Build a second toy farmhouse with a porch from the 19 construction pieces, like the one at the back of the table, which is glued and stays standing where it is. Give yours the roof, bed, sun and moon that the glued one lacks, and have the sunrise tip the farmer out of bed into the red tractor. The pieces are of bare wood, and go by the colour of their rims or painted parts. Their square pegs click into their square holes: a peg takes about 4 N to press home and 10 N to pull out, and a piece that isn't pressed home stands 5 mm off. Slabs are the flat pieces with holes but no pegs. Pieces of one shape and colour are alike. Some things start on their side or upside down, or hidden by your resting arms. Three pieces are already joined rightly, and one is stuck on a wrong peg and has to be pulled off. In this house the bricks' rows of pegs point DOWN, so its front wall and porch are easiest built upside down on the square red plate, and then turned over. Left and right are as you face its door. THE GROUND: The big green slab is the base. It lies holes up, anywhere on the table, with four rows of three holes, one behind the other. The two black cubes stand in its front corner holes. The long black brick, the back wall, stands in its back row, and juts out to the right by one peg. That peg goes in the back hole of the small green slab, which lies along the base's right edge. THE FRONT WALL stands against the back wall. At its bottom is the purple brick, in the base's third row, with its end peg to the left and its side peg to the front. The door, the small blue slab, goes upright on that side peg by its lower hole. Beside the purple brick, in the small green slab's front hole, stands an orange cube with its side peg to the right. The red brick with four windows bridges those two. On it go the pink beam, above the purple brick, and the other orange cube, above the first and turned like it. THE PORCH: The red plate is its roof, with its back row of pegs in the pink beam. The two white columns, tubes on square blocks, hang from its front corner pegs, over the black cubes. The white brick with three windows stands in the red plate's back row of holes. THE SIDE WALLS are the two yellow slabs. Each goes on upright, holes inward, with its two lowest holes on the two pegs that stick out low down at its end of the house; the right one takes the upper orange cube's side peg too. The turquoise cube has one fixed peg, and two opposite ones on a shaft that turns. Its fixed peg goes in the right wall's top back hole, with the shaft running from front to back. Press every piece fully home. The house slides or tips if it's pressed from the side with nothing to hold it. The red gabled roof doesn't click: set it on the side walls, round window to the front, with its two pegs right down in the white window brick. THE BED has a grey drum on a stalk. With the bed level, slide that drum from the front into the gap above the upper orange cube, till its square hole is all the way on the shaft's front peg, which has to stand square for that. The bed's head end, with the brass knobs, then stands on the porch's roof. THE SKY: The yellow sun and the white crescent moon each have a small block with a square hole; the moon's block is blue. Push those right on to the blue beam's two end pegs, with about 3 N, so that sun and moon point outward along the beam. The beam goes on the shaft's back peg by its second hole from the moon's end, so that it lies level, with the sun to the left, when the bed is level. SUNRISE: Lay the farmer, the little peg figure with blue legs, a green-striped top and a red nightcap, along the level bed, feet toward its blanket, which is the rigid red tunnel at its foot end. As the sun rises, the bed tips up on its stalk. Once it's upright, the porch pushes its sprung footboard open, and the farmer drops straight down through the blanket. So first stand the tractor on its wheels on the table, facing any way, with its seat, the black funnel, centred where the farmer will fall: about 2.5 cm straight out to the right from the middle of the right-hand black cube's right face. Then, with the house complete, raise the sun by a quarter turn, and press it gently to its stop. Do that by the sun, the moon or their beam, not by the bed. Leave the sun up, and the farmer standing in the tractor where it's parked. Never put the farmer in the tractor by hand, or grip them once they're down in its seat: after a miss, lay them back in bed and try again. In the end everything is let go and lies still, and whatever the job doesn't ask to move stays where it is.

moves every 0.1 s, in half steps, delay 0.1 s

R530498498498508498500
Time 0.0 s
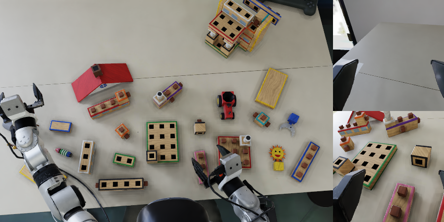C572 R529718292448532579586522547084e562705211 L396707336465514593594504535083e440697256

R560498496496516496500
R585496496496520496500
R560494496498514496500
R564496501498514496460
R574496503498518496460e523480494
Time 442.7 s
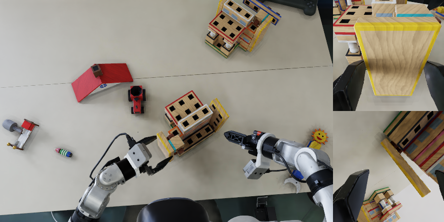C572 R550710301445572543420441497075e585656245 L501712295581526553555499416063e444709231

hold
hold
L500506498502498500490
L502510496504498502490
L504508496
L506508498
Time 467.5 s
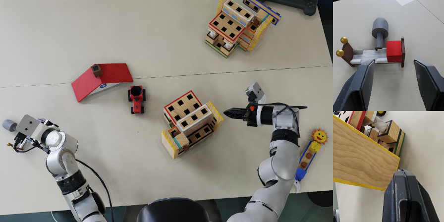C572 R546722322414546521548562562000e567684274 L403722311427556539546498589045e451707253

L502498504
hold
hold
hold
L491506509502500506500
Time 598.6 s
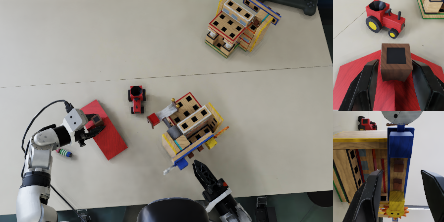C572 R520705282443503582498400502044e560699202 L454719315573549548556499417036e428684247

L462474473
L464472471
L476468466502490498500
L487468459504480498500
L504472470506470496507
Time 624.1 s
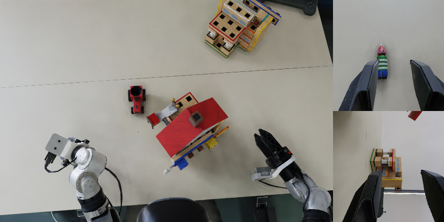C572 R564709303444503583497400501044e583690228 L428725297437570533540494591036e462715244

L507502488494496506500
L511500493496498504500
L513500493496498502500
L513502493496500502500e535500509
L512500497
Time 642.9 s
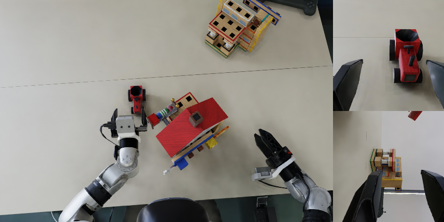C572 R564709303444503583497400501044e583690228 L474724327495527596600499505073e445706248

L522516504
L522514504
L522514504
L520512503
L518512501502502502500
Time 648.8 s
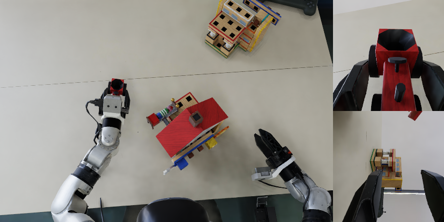C572 R564709303444503582497400501044e583690228 L464719340507524597599512489054e441698255

L509490483490544493490
L507490480490542497490
L508494479490542503490
L502494476491540509490
L500500474491538517490
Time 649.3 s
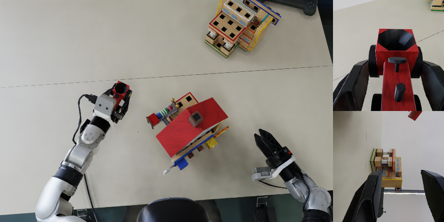C572 R564709303444503582497400501044e583690228 L468717336541530586589509455054e435692253

L500506472490536521490
L496508472494532528490
L492508473496530532490
L496510472496530534490
L500510470497530536490
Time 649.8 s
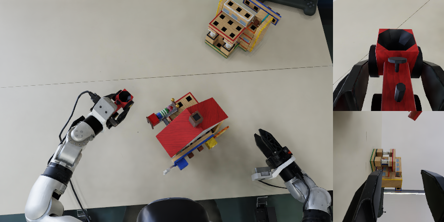C572 R564709303444503582497400501044e583690228 L470717329557543570570519431054e432686253

L503516466499530536490
L503518464501530536490
L519522457506530529490
L538526453509532521490
L528518468507522511490
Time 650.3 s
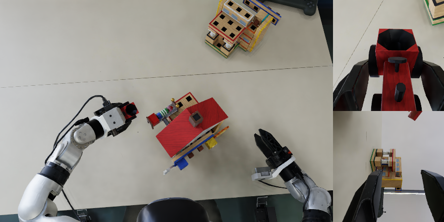C572 R564709303444503582497400501044e583690228 L474720321561556556544534417054e430682253

L536520477503510490490
L547522481500500472490
L543516485498500474490
L535508493496494472490
L532508496492490467490e517544491
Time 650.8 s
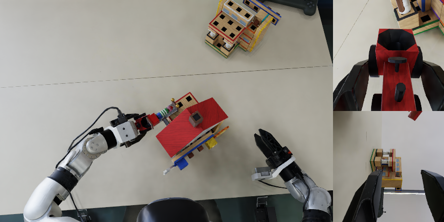C572 R564709303444503582497400501044e583690228 L484724315571549551539532414054e432687252

L526512498492490471490e515540489
L518504505492486473490
L511500509492486475490
L518506503488488471490
L504506506491490481490
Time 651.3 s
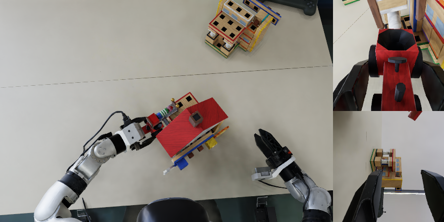C572 R564709303444503582497400501044e583690228 L492726313577537551549517414054e435694251

L502504506493490485490
L504504504493490485490
L508506503493490483490
L506508504493490483490
L506506504491490483490
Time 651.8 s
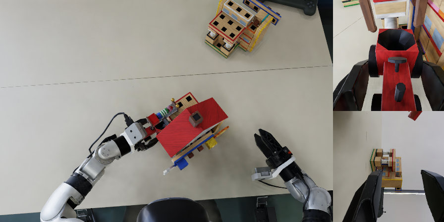C572 R564709303444503582497400501044e583690228 L496726313579530553553508416054e437697250

L504506504493490485490
L498506504495492492490
L494506504496494496490
L492506503
L492506503
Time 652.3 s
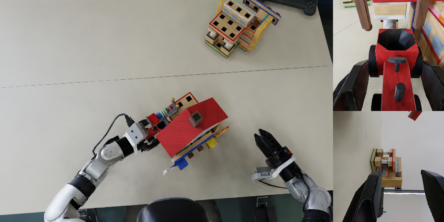C572 R564709303444503582497400501044e583690228 L498726313580527554556502417054e438699250

L492506503
L492504501
L494504502
L496502502
hold
hold
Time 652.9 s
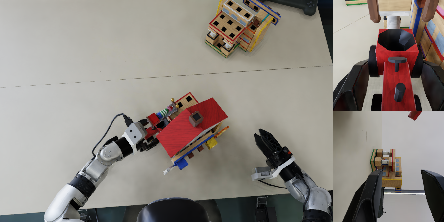C572 R564709303444503582497400501044e583690228 L497727313579527555557501418054e438699249

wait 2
L496502498500500496490
L492502497500498494490
L494502498500498494490
L498502500
L500504500
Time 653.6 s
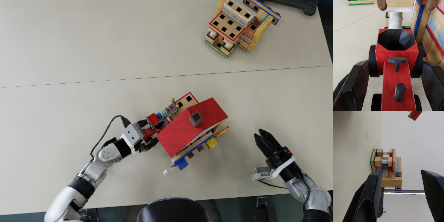C572 R564709303444503582497400501044e583690228 L495728313579525557559499419054e438700248

L500506500
L502504500
hold
hold
hold
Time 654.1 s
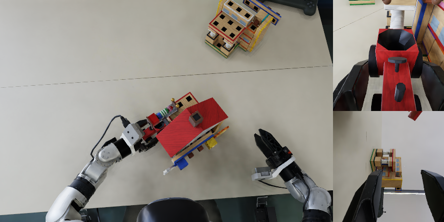C572 R564709303444503582497400501044e583690228 L495728313579524557559498419054e439700249

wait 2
L502502496
L504502496502504502490
L504506496
L502510496
L502510498
L502510498
L500512498
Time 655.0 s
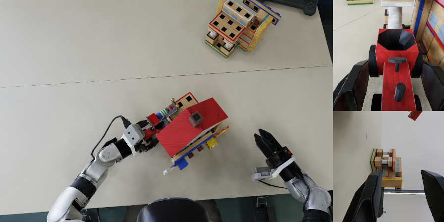C572 R564709303444503582497400502044e583690228 L496729313579524556558499418054e440701249

L500512498
L500510498
L500508498
L500506496
L502504496
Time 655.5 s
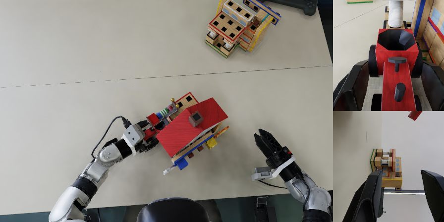C572 R564709303444503582497400502044e583690228 L496731313579524556558500418054e440702249

L502502496
L502504496
L502502496
hold
L500500498500500500514
L500500500500500500514
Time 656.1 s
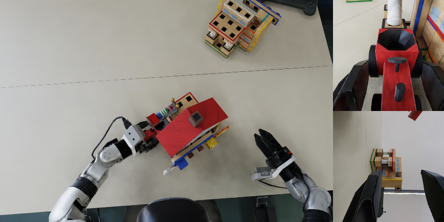C572 R564709303444503582497400502044e583690228 L496731313579524556557499418056e440702249

L500500500500500500511
hold
hold
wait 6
L487496491
L477494484
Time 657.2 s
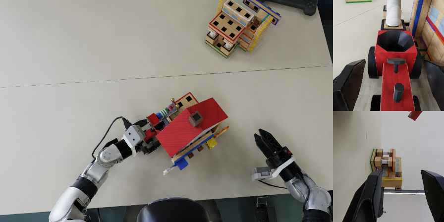C572 R564709303444503582497400502044e583690228 L495731312579525556558500418067e440701248

L475486482
L487484491
L491484491
L488486493
L487486491
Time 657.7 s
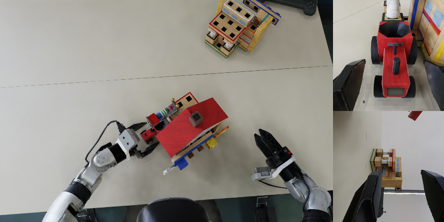C572 R564709303444503582497400502044e583690228 L491731309579526555557500418067e437699245

L486486493
L489486491
L486486493
L490488495
L496490500
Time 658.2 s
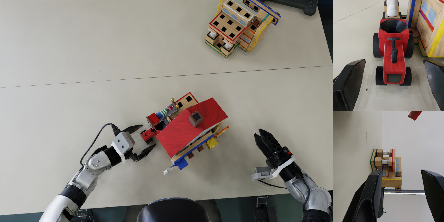C572 R564709303444503582497400502044e583690228 L488730307579526555557500418067e435698243

L498492500
L498492502
L498492502
L500492502
L500494500
hold
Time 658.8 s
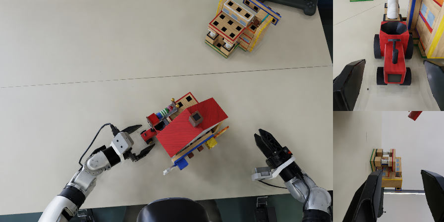C572 R564709303444503582497400502044e583690228 L488729307579525556557500418067e434698243

hold
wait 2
R500500494491500515500
R501500488484500529500
R499498482479500541500
R499498480477500542500
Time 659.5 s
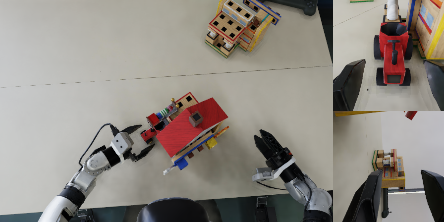C572 R565708302444501583507401507044e583690227 L488729307579524556557500418067e434698243

R497498480477500542500
R495498480479500543500
R493498481479500543500
R493498481477500544500
R491498479477500544500
